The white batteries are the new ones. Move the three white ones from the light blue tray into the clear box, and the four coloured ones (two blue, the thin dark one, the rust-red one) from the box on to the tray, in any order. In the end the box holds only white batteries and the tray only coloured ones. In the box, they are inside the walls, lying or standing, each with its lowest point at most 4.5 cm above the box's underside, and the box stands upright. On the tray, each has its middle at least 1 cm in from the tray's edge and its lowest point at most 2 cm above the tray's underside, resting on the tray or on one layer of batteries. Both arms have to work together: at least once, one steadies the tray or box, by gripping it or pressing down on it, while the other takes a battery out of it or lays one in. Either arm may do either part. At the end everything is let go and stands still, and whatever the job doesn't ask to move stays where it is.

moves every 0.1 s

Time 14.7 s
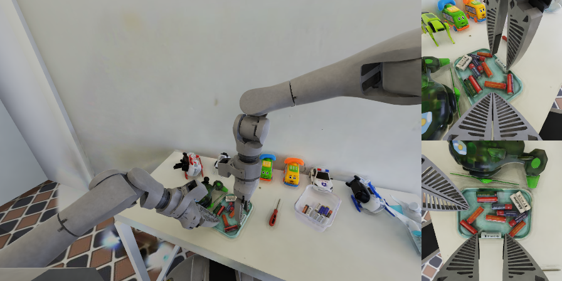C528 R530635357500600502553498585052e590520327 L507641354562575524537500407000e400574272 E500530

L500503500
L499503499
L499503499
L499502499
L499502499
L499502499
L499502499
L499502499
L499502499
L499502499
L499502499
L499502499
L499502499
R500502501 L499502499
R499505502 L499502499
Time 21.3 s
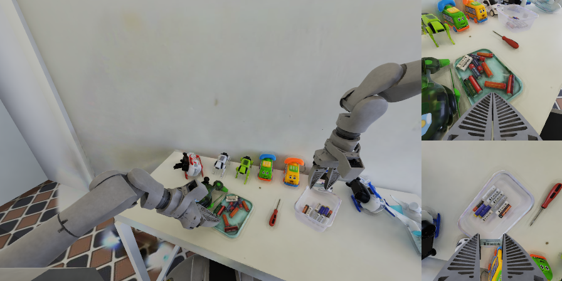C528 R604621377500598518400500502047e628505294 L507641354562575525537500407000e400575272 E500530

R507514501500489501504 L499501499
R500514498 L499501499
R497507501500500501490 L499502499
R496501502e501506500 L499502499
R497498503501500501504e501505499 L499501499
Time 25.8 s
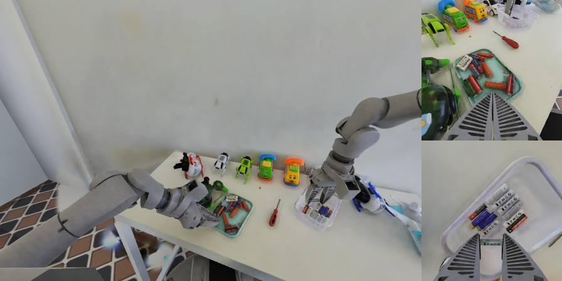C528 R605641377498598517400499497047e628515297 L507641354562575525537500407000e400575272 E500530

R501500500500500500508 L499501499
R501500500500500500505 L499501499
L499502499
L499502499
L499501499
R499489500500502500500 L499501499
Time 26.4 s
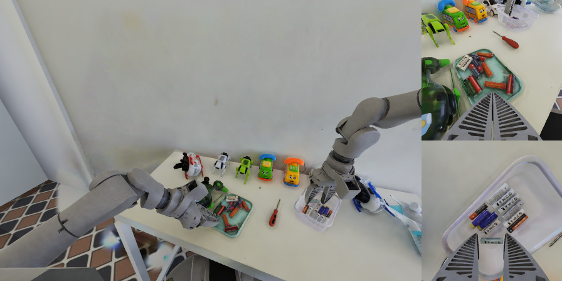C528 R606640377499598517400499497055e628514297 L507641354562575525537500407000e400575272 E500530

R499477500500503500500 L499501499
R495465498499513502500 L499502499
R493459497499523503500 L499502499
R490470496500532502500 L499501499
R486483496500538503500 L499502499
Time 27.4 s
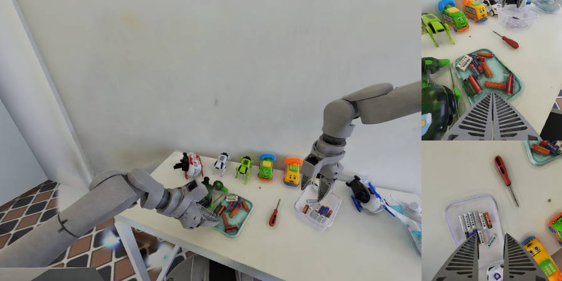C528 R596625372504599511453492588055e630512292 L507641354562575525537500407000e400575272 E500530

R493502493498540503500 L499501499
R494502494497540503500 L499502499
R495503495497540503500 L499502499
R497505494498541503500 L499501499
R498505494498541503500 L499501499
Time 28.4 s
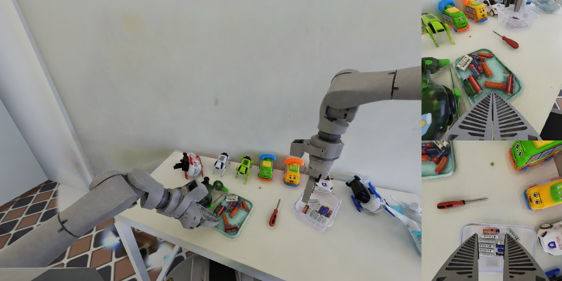C528 R592626369501600502565498576055e624522304 L507641354562575525537500407000e400575272 E500530

R500503496499503500500 L499502499
R497501497 L499502499
R497500498 L499502499
R497501498 L499502499
R497500498 L499502499
R497500498 L499502499
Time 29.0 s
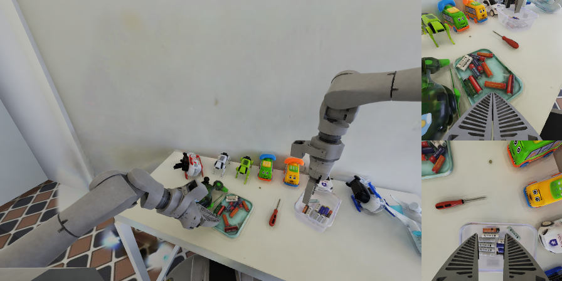C528 R593626368501600502566498575055e624523304 L507641354562575525537500407000e400575272 E500530

R498500499 L499502499
L499502499
L499502499
L499502499
R499503500500500500507 L499502499
R499505500500499500507 L499502499
R500507500500499500505 L499502499
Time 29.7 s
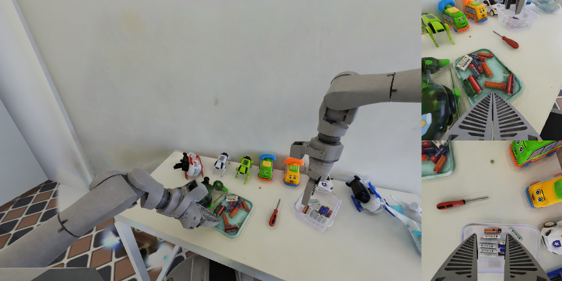C528 R592627368500600501566499575060e623523304 L507641354562575525537500407000e400575272 E500530

R501507501e498492502 L499501499
R502508501e498490502 L499501499
R500501509 L499502499
R500503506 L499502499
R501507502 L499501499
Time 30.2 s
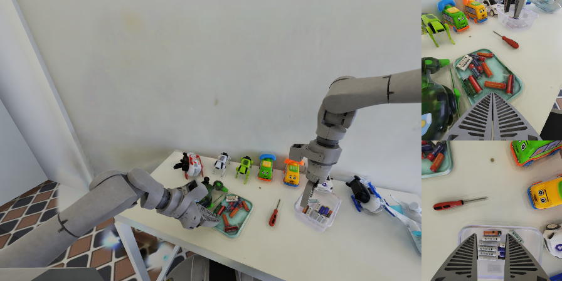C528 R592630368500600501566499575061e623521305 L507641354562575525537500407000e400575272 E500530

R501509500e498494502 L499501499
R500508500e497491502 L499501499
R500502507501499500500 L499502499
R500504505 L499502499
R502506502 L499501499
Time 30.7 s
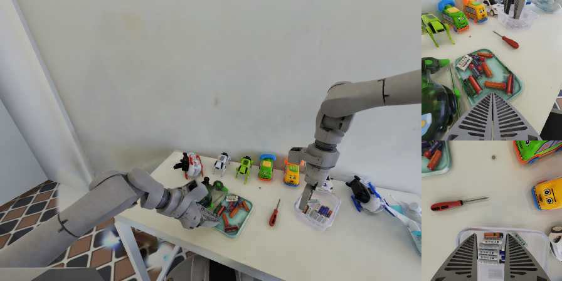C528 R591634368500600500566500575061e622519306 L507641354562575525537500407000e400575272 E500530

R502508501 L499501499
R503508502501499499500 L499502499
R502508501e498494502 L499502499
R502508501e497493502 L499501499
R500503507 L499501499
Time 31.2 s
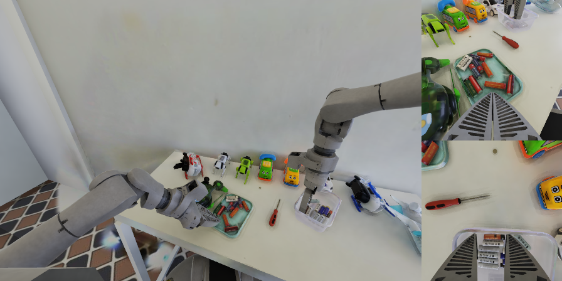C528 R591638368500600500565500576061e621519306 L507641354562575525537500407000e400575272 E500530

R501504504 L499502499
R501507501 L499502499
R501509500 L499501499
R501509500 L499501499
R501508500 L499502499
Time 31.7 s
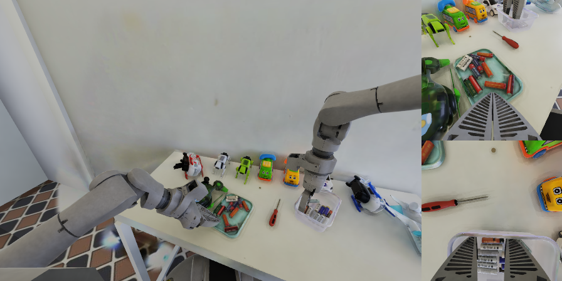C528 R591641368500600501565499576061e621520307 L507641354562575525537500407000e400575272 E500530

R501508500 L499502499
R501505500e498497502 L499502499
R501503500e498495501 L499501499
R501499503 L499502499
R501499503 L499502499
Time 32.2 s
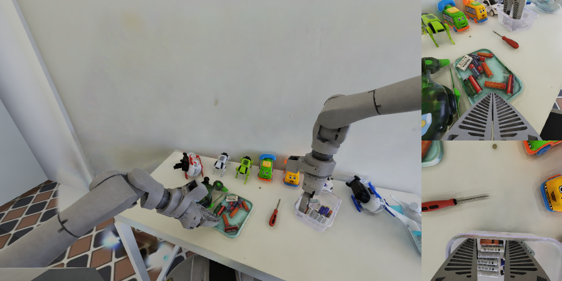C528 R591642368500600501565499576061e620520307 L507641354562575525537500407000e400575272 E500530

R502499502 L499502499
R501499502 L499502499
L499502499
L499502499
L499503499
L499503499
R501500500500499500479 L499502499
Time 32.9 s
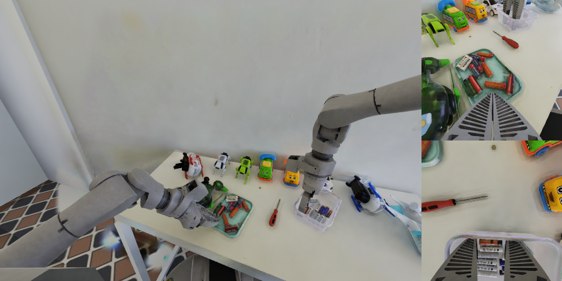C528 R591642368500600501565499576061e620519307 L507641354562575525537500407000e400575272 E500530

R500500500500499500479 L499502499
R500500500500499500491 L499502499
R500500500500500500493 L499501499
R500500500500500500493 L499501499
R500500500500500500493 L499501499
L499501499
hold
R500493500
R500486500
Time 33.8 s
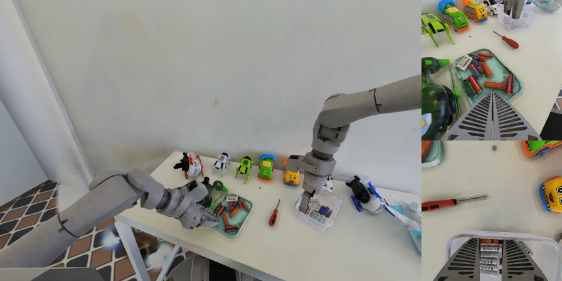C528 R591642368500600501565499576048e620519307 L507641354562575525537500407000e400575272 E500530

R501473500
R501463501
R496452501
R491446500
R467462498500502500490
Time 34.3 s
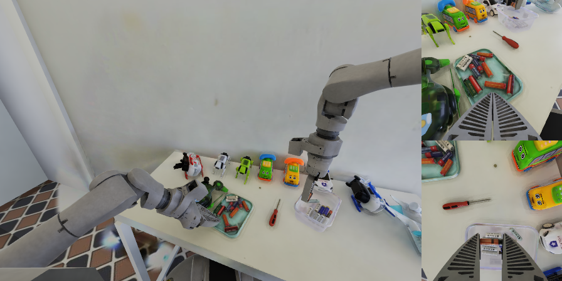C528 R587621368500600501565499576048e620509306 L507641354562575525537500407000e400575272 E500530

R446480497
R439497491499502499490e472491524
R437503489499503499490e467488525 L499501499
R436502495500502499490 L499501499
R435502496501502499490 L499501499
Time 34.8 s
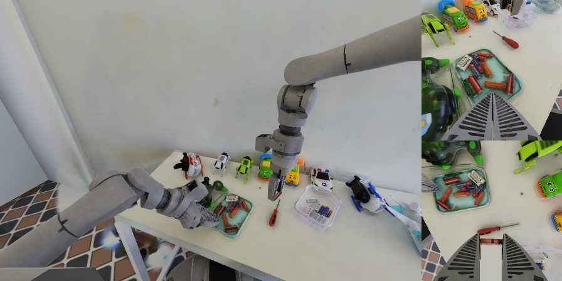C528 R555618364500600500570500572047e605504317 L507641354562575525537500407000e400575272 E500530

R435505495501502499490 L499501499
R437507495500502499490 L499502499
R452516495500502499490 L499502499
R465523496 L499502499
R479531496 L499502499
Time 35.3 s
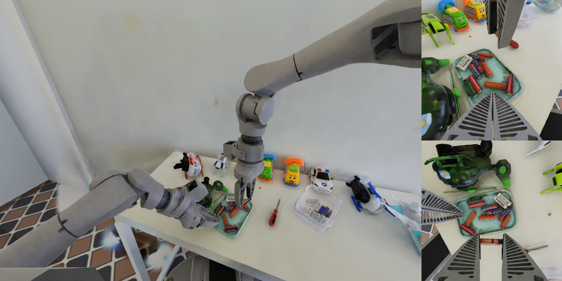C528 R530624361500600501572499570047e588504325 L507641354562575525537500407000e400575272 E500530

R486537497 L499502499
R494539497 L499502499
R499538498 L499502499
R501528498 L499502499
R501519498 L499502499
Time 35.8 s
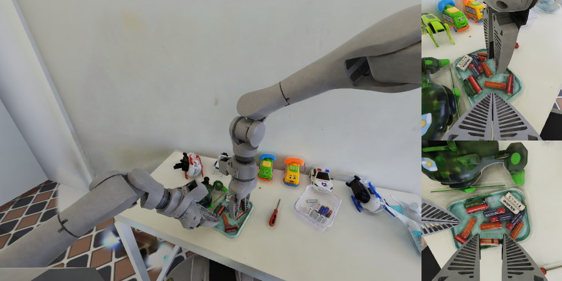C528 R527639361500600501572499570047e585513328 L507641354562575525537500407000e400575272 E500530

R501510499 L499502499
R501505499 L499502499
R501502499 L499502499
R501502499 L499502499
R501502499 L499502499
R501502499 L499502499
L499502499
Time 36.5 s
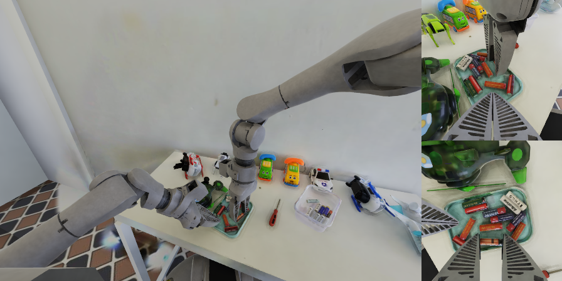C528 R528641361500600501572499569047e585514328 L507641354562575525537500407000e400575272 E500530

L499502499
L499502499
L499502499
R500500500500501500514 L499502499
R500500500500501500510 L499502499
R500500500500500500507 L499502499
L499502499
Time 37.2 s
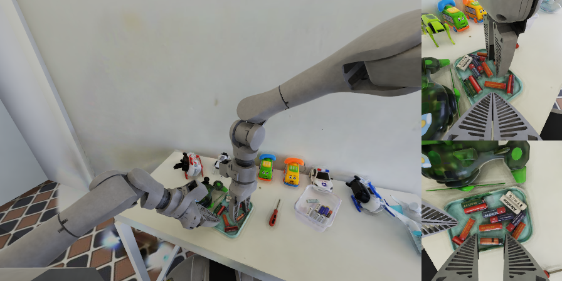C528 R528641361500600501572499569056e585514328 L507641354562575525537500407000e400575272 E500530

L499502499
L499502499
R500491501500497500500 L499502499
R500482502500495500500 L499502499
R497480511500480500500 L499502499
R495482520501465500500 L499502499
R495491520499460500500 L499502499
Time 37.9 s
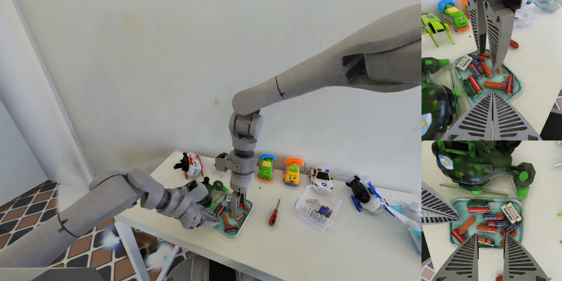C528 R528636366500600502548498587056e582513328 L507641354562575525537500407000e400575272 E500530

R495496522498456500500 L499501499
R492497525499452500500 L499501499
R494496527499448499500 L499502499
R493494525499447499500 L499501499
R493495522499451500500e498504501 L499501499
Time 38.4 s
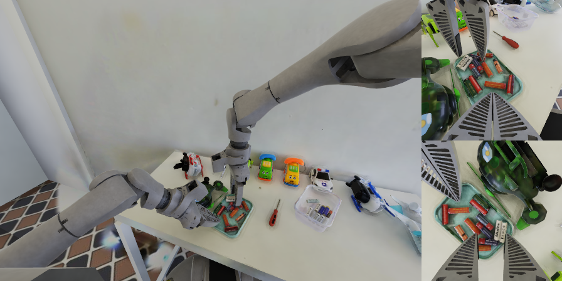C528 R526635379500600501473499596056e578511328 L507641354562575525537500407000e400575272 E500530

R493496515500457501500e504509501 L499501499
R494500507499460501500 L499501499
R495501505499460501500 L499501499
R498501505499459500500 L499501499
R498501504499459500500 L499501499
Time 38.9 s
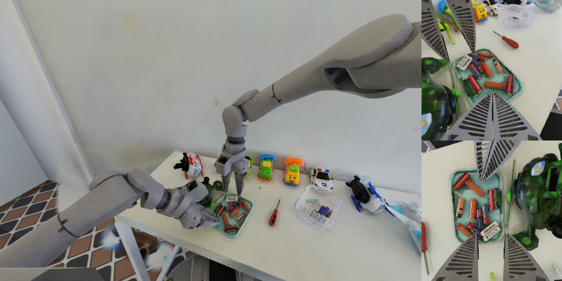C528 R523634384499600501419499559056e579515329 L507641354562575525537500407000e400575272 E500530

R499502504499459500500 L499501499
R498503503499462500500 L499501499
R496502502499465501500 L499501499
R494501500499474501500e488520501 L499501499
R495501498499482501500e491516501 L499501499
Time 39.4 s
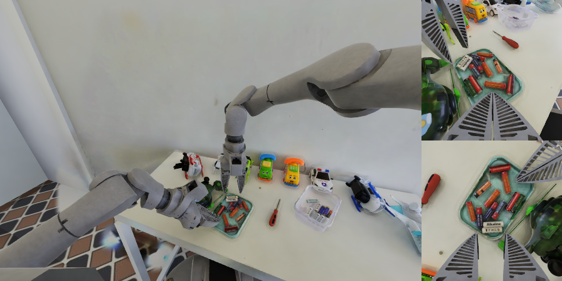C528 R523635387500600500400500497056e572524330 L507641354562575525537500407000e400575272 E500530

R497502498499491501500 L499501499
R497500498 L499501499
R497499500 L498501499
R498499501 L499501499
R498499501
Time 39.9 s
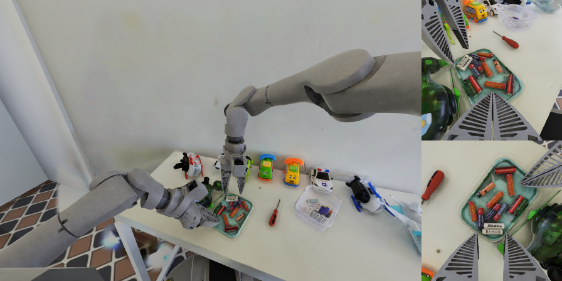C528 R523636386499600499400499492056e571526330 L507641354562575525537500407000e400575272 E500530

R497499500 L499501499
R498499500 L499501499
L499501499
L499501499
L499501499
R500502501501501500500 L499501499
R500505500 L499501499
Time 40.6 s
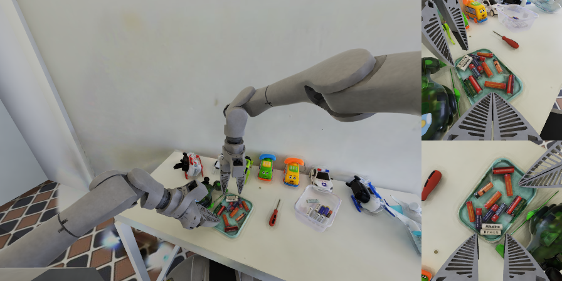C528 R522636386499600499400499492056e571526330 L507641354562575525537500407000e400575272 E500530

R501503500 L499502499
R503504501500502500500 L499502499
R503506501 L499501499
R503506499 L499501499
R502506499 L499502499
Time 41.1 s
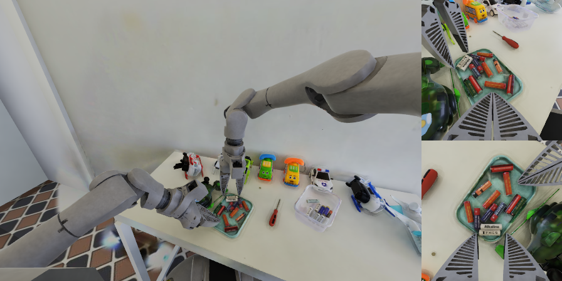C528 R522638386498600500400498494056e572527330 L507641354562575525537500407000e400575272 E500530

R503506499 L499502499
R503507499 L499502499
R503508499 L499502499
R503506499 L499502499
R503504499 L499502499
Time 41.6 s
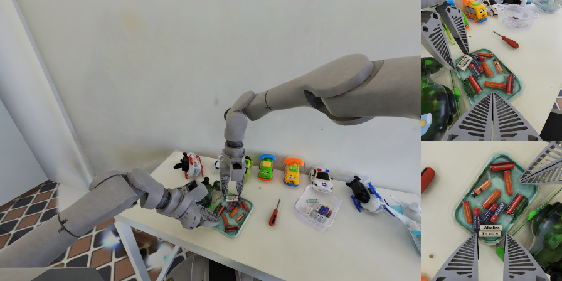C528 R522640386498600500400498494056e571528330 L507641354562575525537500407000e400575272 E500530

R503502499 L499502499
R503502499 L499502499
R503502499 L499502499
R503502500 L499502499
R502501500 L499502499
R501501499 L499502499
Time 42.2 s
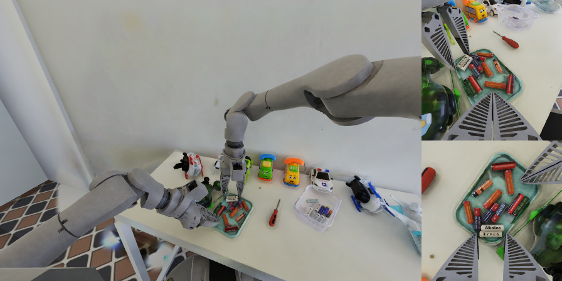C528 R522640386498600500400498494056e571528330 L507641354562575525537500407000e400575272 E500530

L499502499
L499502499
L499502499
L499502499
R501500500501500500484 L499502499
R500500500501500500484 L499502499
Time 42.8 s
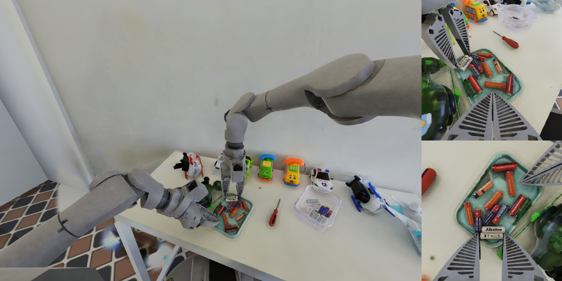C528 R523641386499600500400499494047e572528330 L507641354562575525537500407000e400575272 E500530

R499498501500501500492 L499502499
R500499501500500500495 L499502499
R500501499500500500495 L499502499
R500501499500500500495 L499502499
R500500501500500500505 L499502499
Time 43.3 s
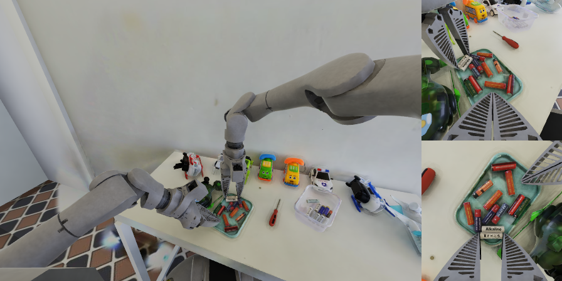C528 R523640386499600500400499494046e572527330 L507641354562575525537500407000e400575272 E500530

L499503499
R500500496 L499503499
R500500492 L499503499
R501494494 L499502499
R501488498 L499502499
